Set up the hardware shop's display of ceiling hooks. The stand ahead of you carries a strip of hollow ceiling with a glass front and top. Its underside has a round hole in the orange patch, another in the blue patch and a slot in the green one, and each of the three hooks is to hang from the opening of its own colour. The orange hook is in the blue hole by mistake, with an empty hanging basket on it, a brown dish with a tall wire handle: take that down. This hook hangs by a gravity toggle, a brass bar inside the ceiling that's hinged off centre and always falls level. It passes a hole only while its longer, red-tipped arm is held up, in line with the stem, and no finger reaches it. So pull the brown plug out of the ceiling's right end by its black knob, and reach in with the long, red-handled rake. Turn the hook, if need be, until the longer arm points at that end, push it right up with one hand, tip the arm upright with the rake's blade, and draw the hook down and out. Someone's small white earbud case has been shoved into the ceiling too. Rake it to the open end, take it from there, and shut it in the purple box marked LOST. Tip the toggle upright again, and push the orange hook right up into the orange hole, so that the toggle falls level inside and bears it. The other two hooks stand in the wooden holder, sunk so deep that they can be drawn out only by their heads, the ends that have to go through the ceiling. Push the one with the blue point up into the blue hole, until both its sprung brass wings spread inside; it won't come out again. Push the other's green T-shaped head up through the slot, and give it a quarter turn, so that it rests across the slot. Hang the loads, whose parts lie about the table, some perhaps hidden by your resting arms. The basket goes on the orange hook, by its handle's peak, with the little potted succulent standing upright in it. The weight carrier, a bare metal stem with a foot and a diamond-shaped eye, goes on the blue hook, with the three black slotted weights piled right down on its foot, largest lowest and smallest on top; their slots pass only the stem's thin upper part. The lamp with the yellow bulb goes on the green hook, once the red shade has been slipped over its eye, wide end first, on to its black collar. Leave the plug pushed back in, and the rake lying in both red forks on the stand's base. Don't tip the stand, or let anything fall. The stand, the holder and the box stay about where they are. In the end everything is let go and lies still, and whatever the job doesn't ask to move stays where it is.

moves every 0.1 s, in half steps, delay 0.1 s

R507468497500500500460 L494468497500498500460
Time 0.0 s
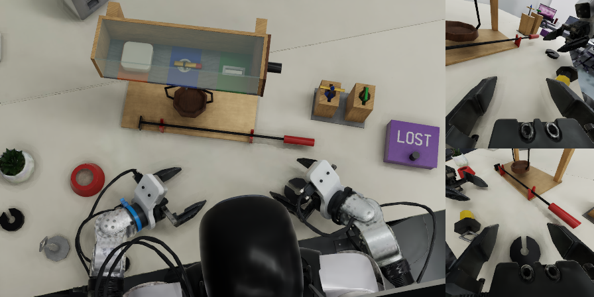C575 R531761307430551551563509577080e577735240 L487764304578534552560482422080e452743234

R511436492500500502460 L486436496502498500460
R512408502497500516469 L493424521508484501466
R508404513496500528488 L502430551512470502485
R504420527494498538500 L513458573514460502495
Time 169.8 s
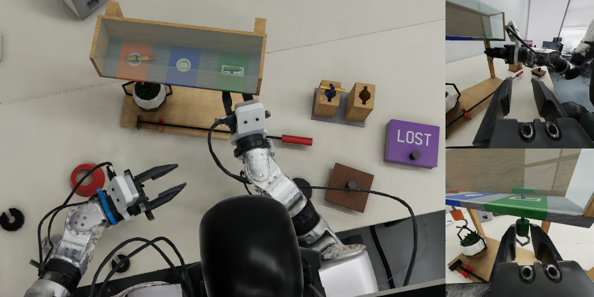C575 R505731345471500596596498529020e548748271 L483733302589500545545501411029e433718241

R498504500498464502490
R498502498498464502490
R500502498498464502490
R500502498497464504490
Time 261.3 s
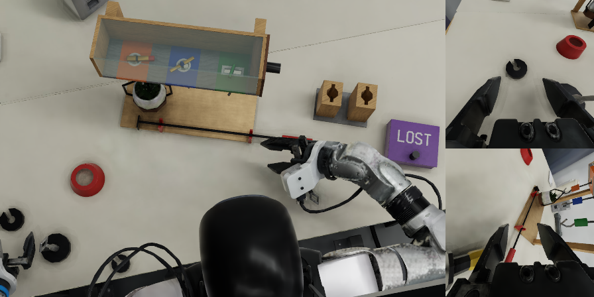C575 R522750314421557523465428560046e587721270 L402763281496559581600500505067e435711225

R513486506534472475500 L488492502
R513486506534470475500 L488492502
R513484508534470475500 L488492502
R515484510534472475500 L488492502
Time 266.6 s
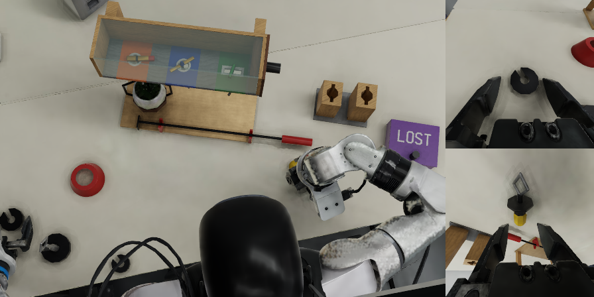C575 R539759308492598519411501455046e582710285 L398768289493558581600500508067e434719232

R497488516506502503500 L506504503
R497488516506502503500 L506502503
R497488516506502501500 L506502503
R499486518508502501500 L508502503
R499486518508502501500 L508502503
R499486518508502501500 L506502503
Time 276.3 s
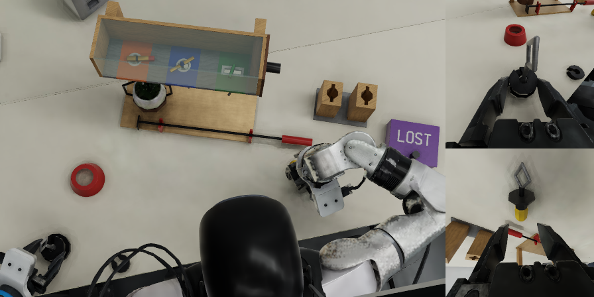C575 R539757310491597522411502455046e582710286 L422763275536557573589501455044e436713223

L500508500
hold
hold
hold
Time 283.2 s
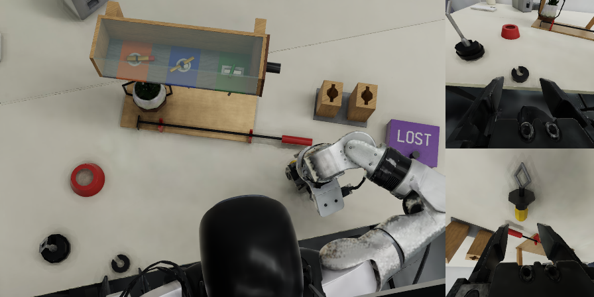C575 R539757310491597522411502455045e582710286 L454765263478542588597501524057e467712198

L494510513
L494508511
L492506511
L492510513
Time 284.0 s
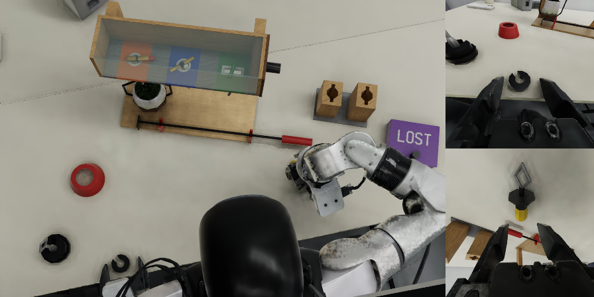C575 R539757310491597522411502455045e582710286 L453768268478542588597501524057e465717200

L495500503
L496500501
L495500503
L495498503
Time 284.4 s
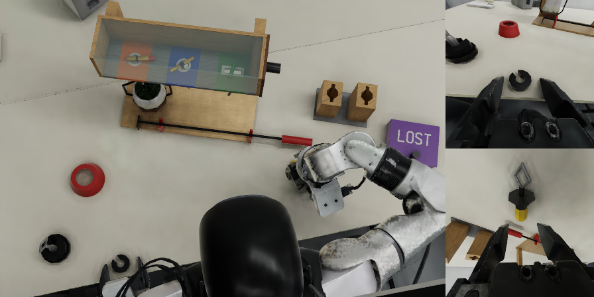C575 R539757310491597522411502455045e582710286 L453769268478543588597501524057e465717200

L495498503
L496498501
L496498501
L496498501
L496498501
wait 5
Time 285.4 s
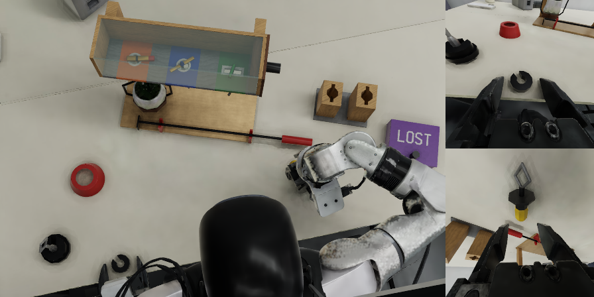C575 R539757310491597522411502455045e582710286 L453768268477543588597501524057e464717200

L500500502500502500460
L500500502500502500460
L500500500500500500460
L502502500500500500467
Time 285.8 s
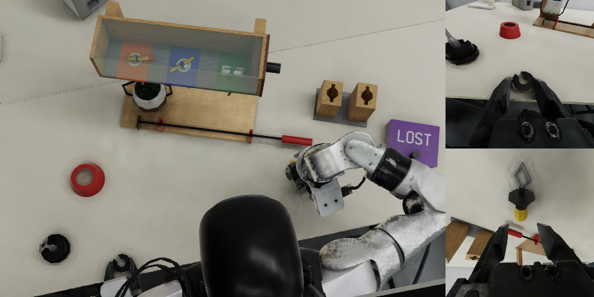C575 R539757310491597522411502455045e582710286 L452768268478543588597501524033e464717200

L502502500500500500467
L502502500500500500467
hold
hold
hold
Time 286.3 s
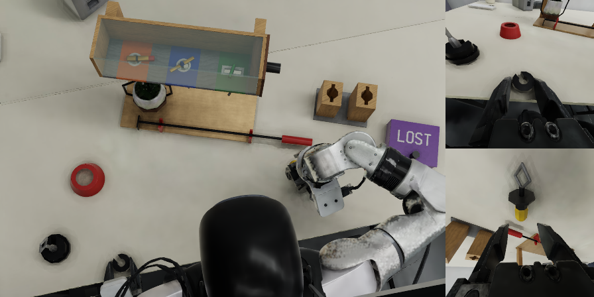C575 R539757310491597522411502455045e582710286 L452768268477542588597501525033e464716200

hold
L500474498
L500448498
L485430504502496500490
L468430511504490501490
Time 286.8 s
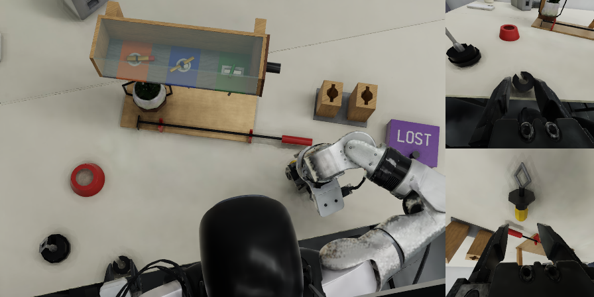C575 R539757310491597522411502455045e582710286 L453764267478544587597501524033e463712199

L444452511504482501490
L429470511504478501490
L444486507502482500490
L448488506502484500490
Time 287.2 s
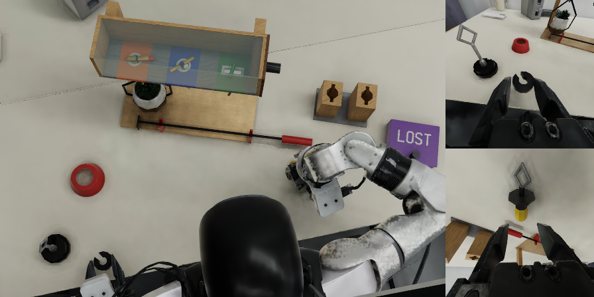C575 R539757310491597522411502455045e582710286 L445757269471543585595501532033e460706199

L450488506502484500490
L448490506502484500490
L463492504502490500490
L469492505502492500490
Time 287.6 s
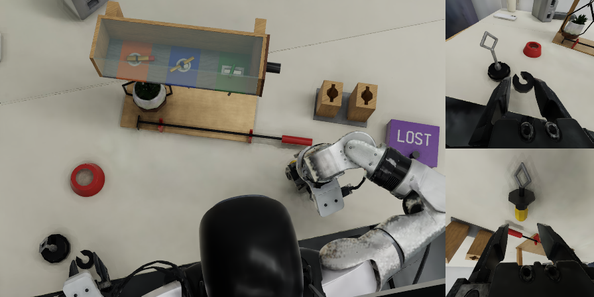C575 R539757310491597522411502455045e582710286 L437756269464543582592501540033e458706200

L471492503500492502490
L471492503500492502490
L475492504502492502490
L477492504502494502490
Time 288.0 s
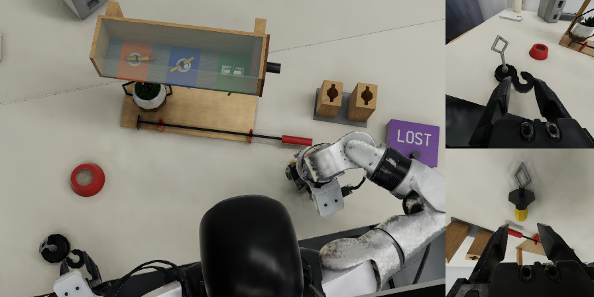C575 R539757310491597522411502455045e582710286 L433756269460544581590501544033e456706201

L477492504502494502490
L475492504502494502490
L479492503
L485494504
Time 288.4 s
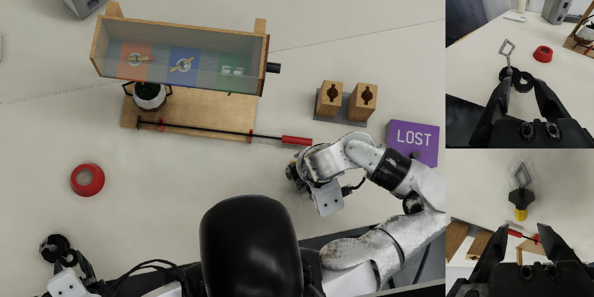C575 R539757310491597522411502455045e582710286 L430756270458544579588500547033e455706202

L491494503
L493494503
L493494503
L493494503
L493494503
L493494503
L495494503
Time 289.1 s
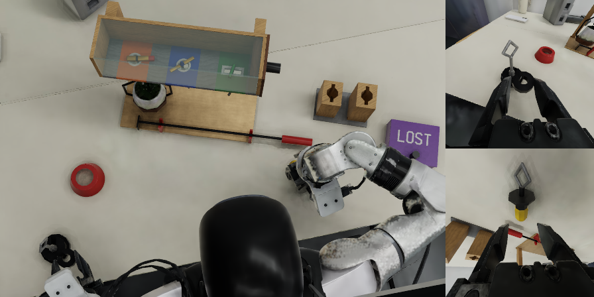C575 R539757310491597522411502455045e582710286 L429755270457544579588500548033e455706202

L495494503
L497496504
L497496504
L498496502
L498496502
L498496502
L498496502
L498496502
L498496502
L498496502
hold
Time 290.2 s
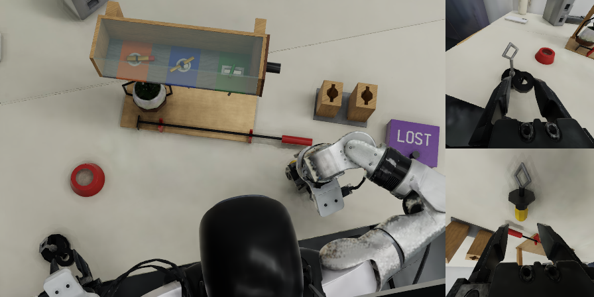C575 R539757310491597522411502455045e582710286 L429755270457543579588501547033e455706202

hold
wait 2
L487502506
L473504514
L465506517
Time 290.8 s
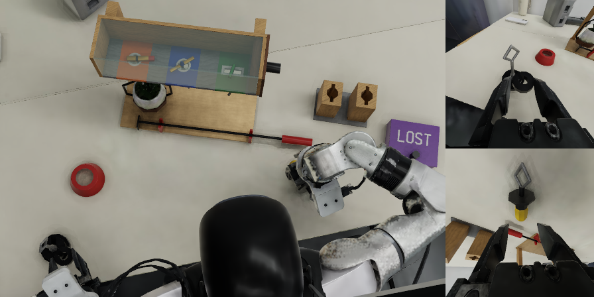C575 R539757310491597522411502455045e582710286 L428755271457543579588501548033e454706202

L467506515
L470506513
L470504513
L479512507
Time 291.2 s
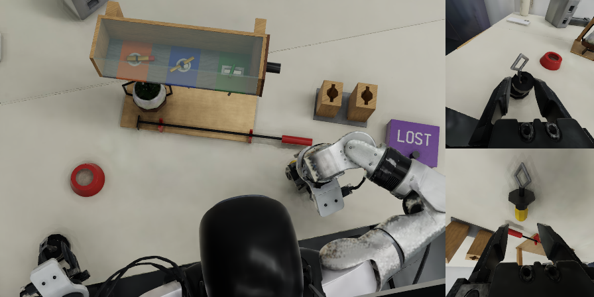C575 R539757310491597522411502455045e582710286 L423755274457543579588501548033e451708205

L488518502
L496518499
L500520498
L500518498
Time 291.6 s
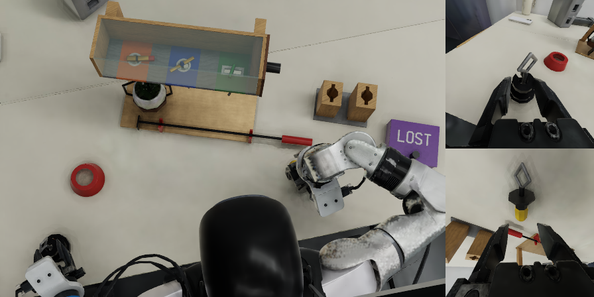C575 R539757310491597522411502455045e582710286 L420758274456543579587500549033e450710206

L500520500
L500518500
L500516500
L500510498
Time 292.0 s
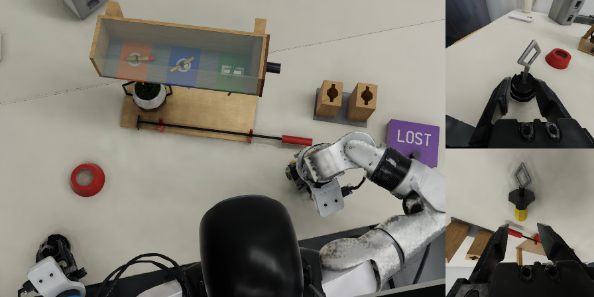C575 R539757310491597522411502455045e582710286 L420761275456543579587500549033e450712206

L500506498
L500502500
hold
hold
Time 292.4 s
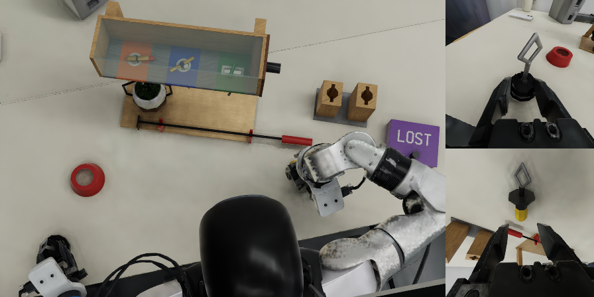C575 R539757310491597522411502455045e582710286 L420761274456543579587500549033e450713206

hold
L502500502500502500515
L502500500500502500515
L502500500500502500514
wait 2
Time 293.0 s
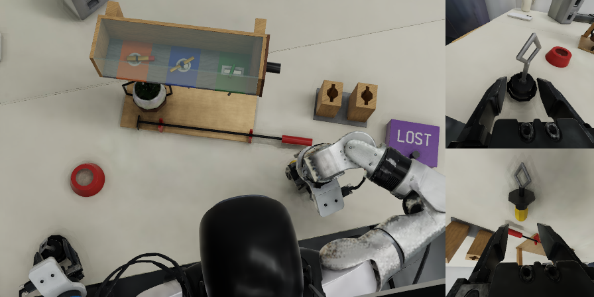C575 R539757310491597522411502455045e582710286 L421761274457543579588500548048e450713206

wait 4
L506492485
L515484472
L517478468
L515478480
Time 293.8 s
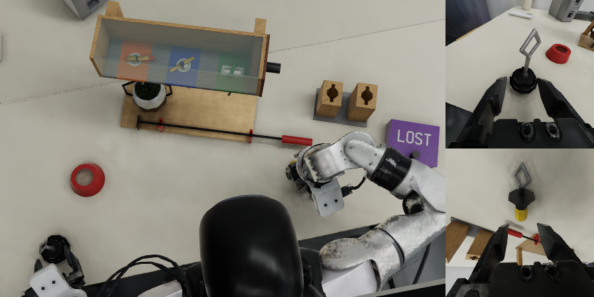C575 R539757310491597522411502455045e582710286 L422761271456544578588501548048e452711204

L512482486508504503500
L510486487512506504500
L508488487511506506500
L508492485510504504500
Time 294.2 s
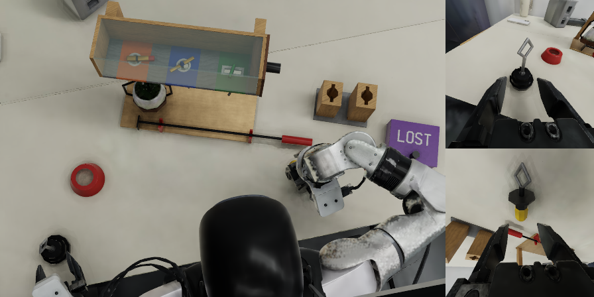C575 R539757310491597522411502455045e582710286 L424757268457539581589500546048e455709202

L506492489515508506500
L502494490521512509500
L499496492526514512500
L499496492528514513500
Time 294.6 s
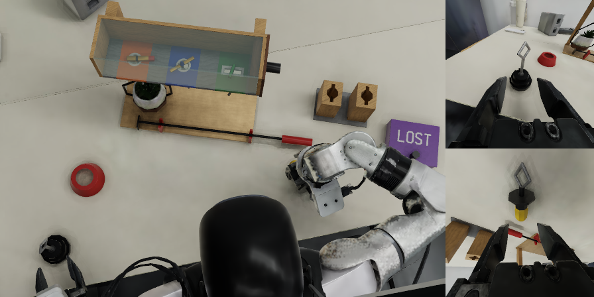C575 R539757310491597522411502455045e582710286 L424756266460528587591500541048e458713201

L500496490526514512500
L498496489525512510500
L496498489515506506500
L495500491506500501500
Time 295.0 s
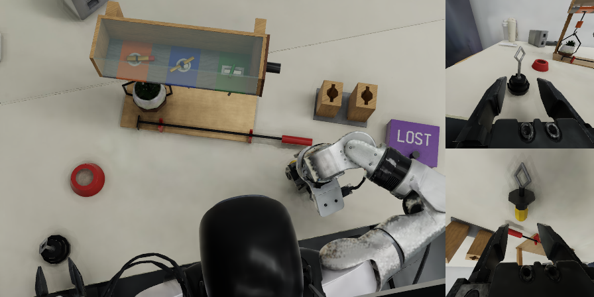C575 R539757310491597522411502455045e582710286 L425755266468511594595501532048e460721203

L497500493
L496500497
hold
L496500497
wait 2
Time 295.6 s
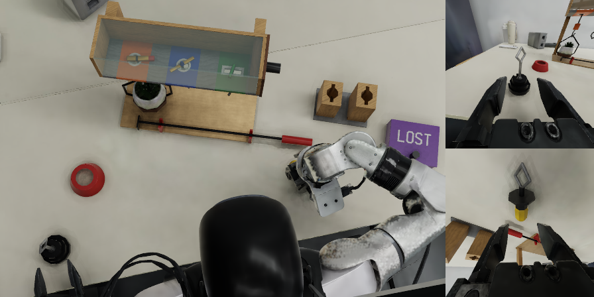C575 R539757310491597522411502455045e582710286 L425755265468509594595501532048e461723204

hold
hold
hold
hold
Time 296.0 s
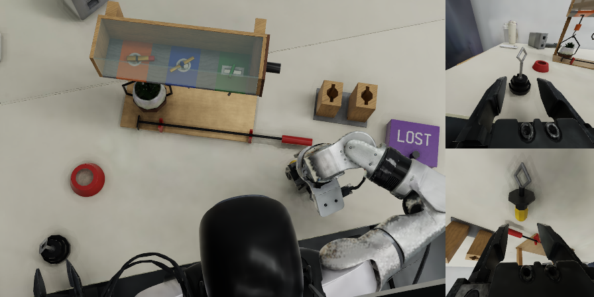C575 R539757310491597522411502455045e582710286 L424755265468509594595500533048e461722204

L495502515500500500476
L491504529500500500476
L490504537500502500486
L496504526
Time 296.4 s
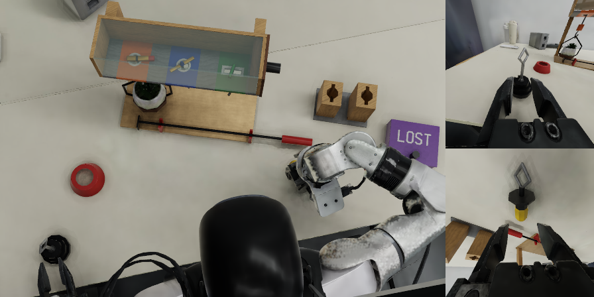C575 R539757310491597522411502455045e582710286 L423755268467509594594500533025e459723204

L497502522
L497502520
L497500522
L497502522
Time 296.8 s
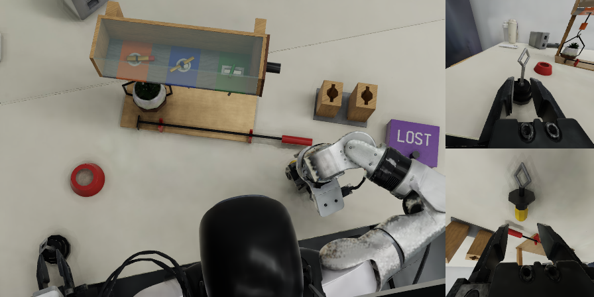C575 R539757310491597522411502455045e582710286 L422756271468510594595499533024e457724206

L497500522
L497500522
L497500518
L500498512
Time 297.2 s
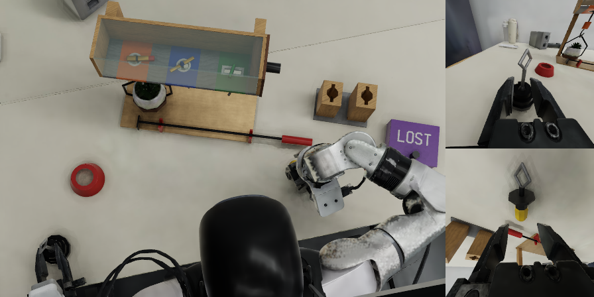C575 R539757310491597522411502455045e582710286 L421756274468510594594499533024e456725207

L501498508
L501498506
L501498506
L501498504
L501498504
L501498504
L501498504
L501498504
L501498504
L501498504
L501498504
L501498504
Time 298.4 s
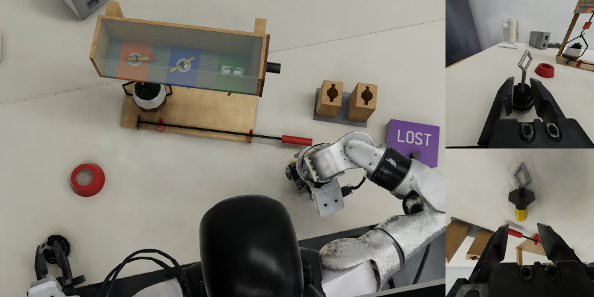C575 R539757310491597522411502455045e582710286 L421756275468510594595499532024e456725208

hold
hold
hold
L500498502500500502476
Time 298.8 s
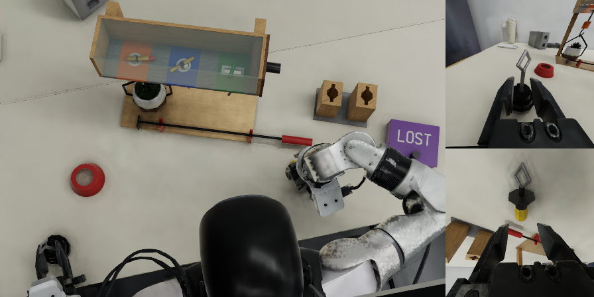C575 R539757310491597522411502455045e582710286 L421756275468510594595500532024e456725208

L500498500500500502476
L500498500500500500489
L500500500502500500495
L500498500502500500495
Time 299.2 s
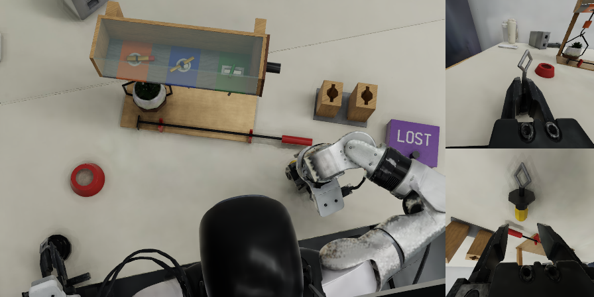C575 R539757310491597522411502455045e582710286 L421756275468510594595500532006e456725208

L500500500500500500495
hold
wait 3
L502470500
L502442500
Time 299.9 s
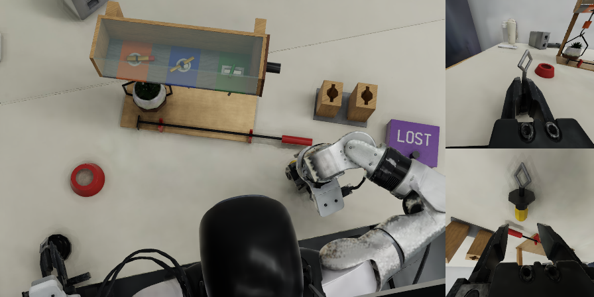C575 R539757310491597522411502455045e582710286 L421756275468510594595500532006e455724207

L521428524504504501495
L537432546508508499495
L555456561506512501495
L561476562504514503495
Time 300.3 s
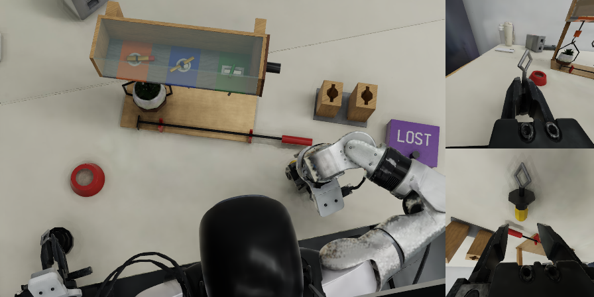C575 R539757310491597522411502455045e582710286 L425747279471511595596500529006e453717205

L563490563504514501495
L546496542502512500495
L546496542502512500495
L551496549502512500495
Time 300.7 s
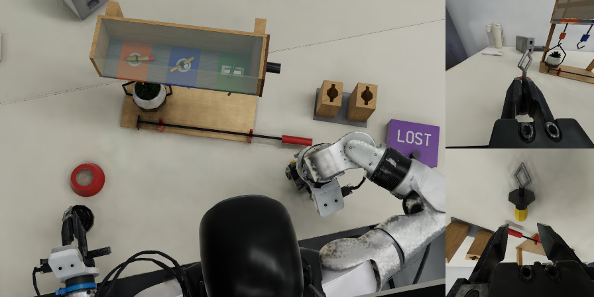C575 R539757310491597522411502455045e582710286 L434745288479511597598501521006e451719208

L565494561504516501495
L546496540502510500495
L546496540500510500495
L553494549502512498495
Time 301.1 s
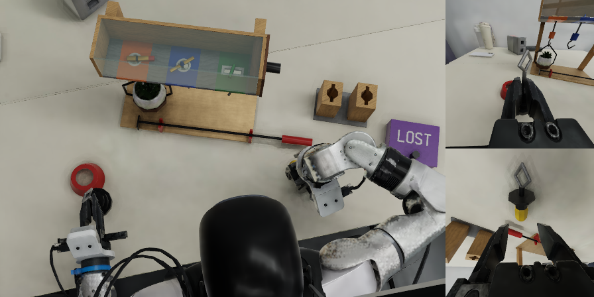C575 R539757310491597522411502455045e582710286 L442745296485511598599501515006e448723212

L567492561502518498495
L546496540502512498495
L549498538500512500495
L553494547502512498495
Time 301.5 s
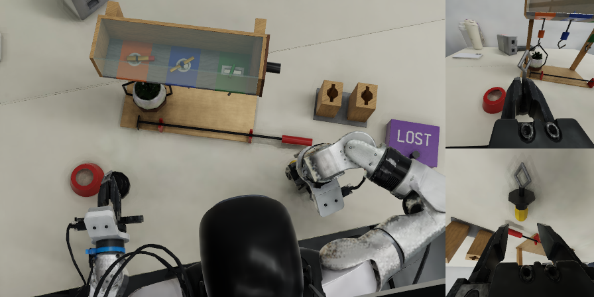C575 R539757310491597522411502455045e582710286 L450745304492511599600501508006e446727217

L567490559504516499495
L548494540502512498495
L548496540500512500495
L555494547502512500495
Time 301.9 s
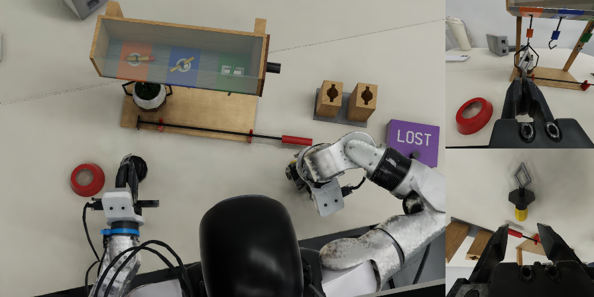C575 R539757310491597522411502455045e582710286 L459746312499512599600501501006e445733225

L567490559504516499495
L549496538502512498495
L547498538500512500495
L553494547502512500495
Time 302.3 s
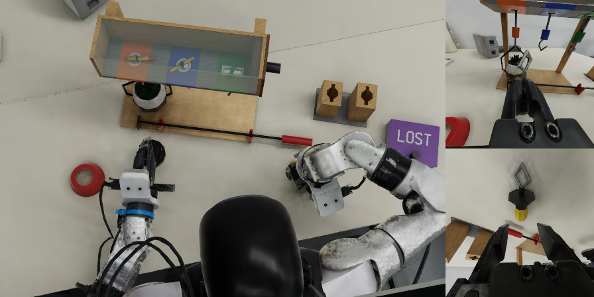C575 R539757310491597522411502455045e582710286 L467746320506512599600501494006e446738233

L567488561504516499495
L548494542502512498495
L548496540502512500495
L550492542504512501495
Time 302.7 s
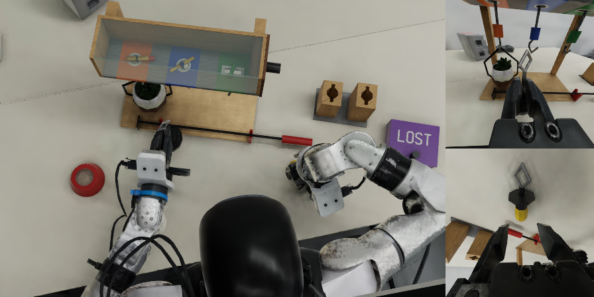C575 R539757310491597522411502455045e582710286 L475746328512512598599501487006e448741243

L557486550506514499495
L546488540504512501495
L534488528504510501495
L531484523504508499495
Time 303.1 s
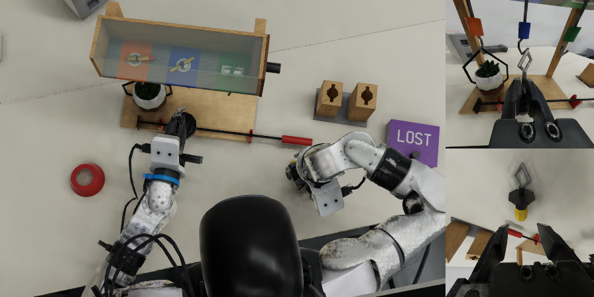C575 R539757310491597522411502455045e582710286 L482747335518513598598501482006e451744250

L529480523506508499495
L531478523507508497495
L525478520506506499495
L525478520506506499495
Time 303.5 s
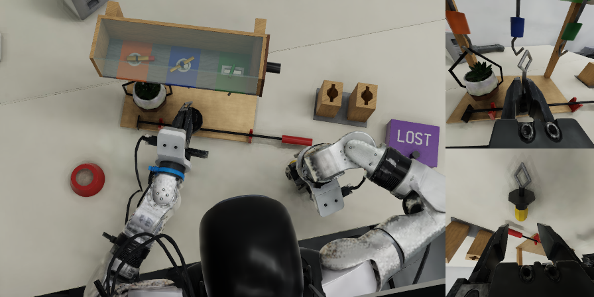C575 R539757310491597522411502455045e582710286 L485748338520514597598501479006e452744253

L523476520508506499495
L525476518509508497495
L523476518509508497495
L520472513511506498495
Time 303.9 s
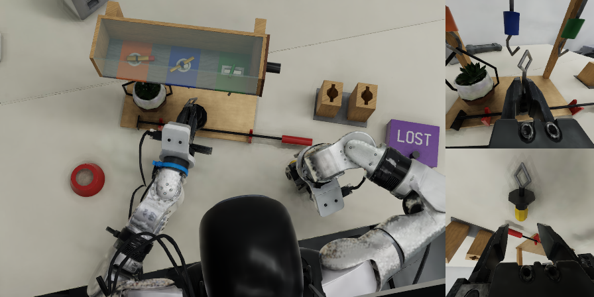C575 R539757310491597522411502455045e582710286 L487748340522515596597501477006e454744256

L517472511511504498495
L513470508510504500495
L513470508509504497495
L513470508509504497495
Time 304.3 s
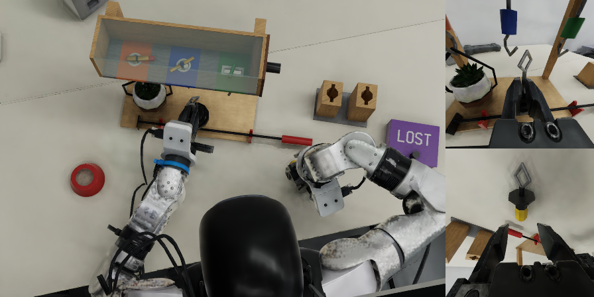C575 R539757310491597522411502455045e582710286 L488748340523515596597501477006e454744256

L513470508509504497495
L513470508509504497495
L513470508509504497495
L513468508511504498495
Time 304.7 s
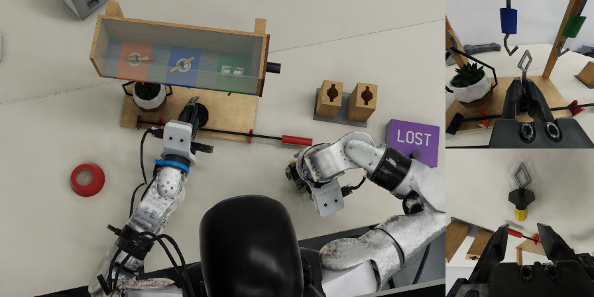C575 R539757310491597522411502455045e582710286 L488749340523515596597501477006e454744257

L513468508511504498495
L513468506511504498495
L513468508511502498495
L513468508511502498495
L513470508509504497495
L513468506509504497495
L513470506509504497495
L513468508511504498495
L511470508511504498495
